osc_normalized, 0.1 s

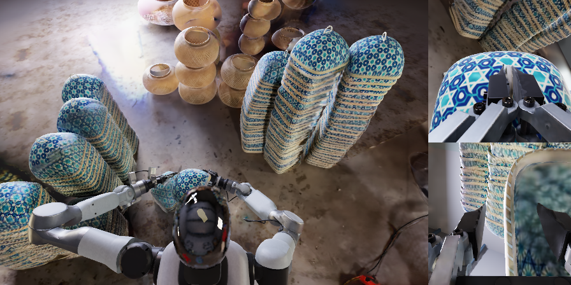R 528 96 321, 33 94 -1, -94 33 -14, 48. L 471 206 437, 58 -75 -31, -35 -57 74, 6. Camera -92 -34 1604, 55 3 -83, 5 -100 0

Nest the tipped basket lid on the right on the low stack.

[-0.016, -0.067, 0.005, -0.006, -0.001, -0.034, -0.08, 0.025, 0.036, 0.022, 0.029, -0.015, -0.018, 1.00]
